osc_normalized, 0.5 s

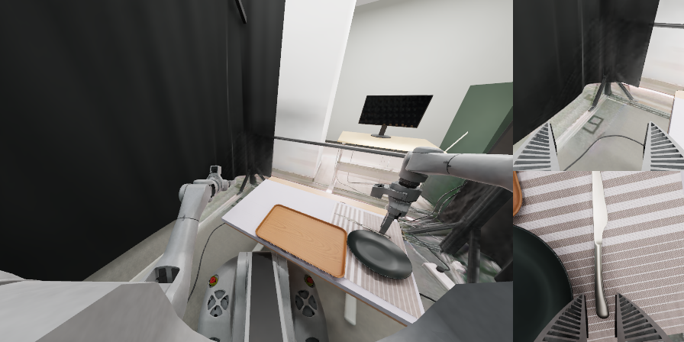R 228 -563 40, -2 0 -100, 71 -70 -2, 36. L 506 219 126, 90 -2 -43, -1 -100 2, 119. Base. Camera -244 25 580, 89 0 -45, 0 -100 0

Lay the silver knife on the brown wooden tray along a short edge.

[0.023, 0.000, -0.042, -0.001, -0.016, 0.001, 0.37, 0.000, 0.000, 0.000, 0.000, 0.000, 0.000, -0.98, 0.000, 0.000, 0.000]
